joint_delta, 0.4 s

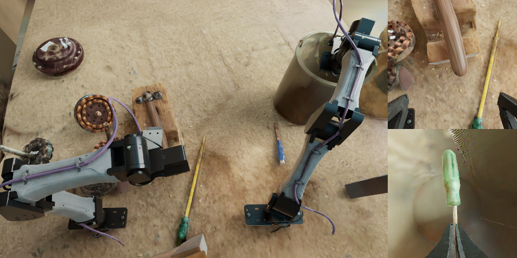R joints -27 134 148 -74 -4 -11, 493 -546 244, 47 -15 -87, -26 -97 3, 2. L joints -78 83 86 -88 -28 -78, 130 81 263, 47 2 -88, 2 -100 -1, 89. Camera -119 -30 904, 48 -1 -88, -2 -100 -1

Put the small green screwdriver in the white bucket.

R504577479483552481498 L500500500500500500501
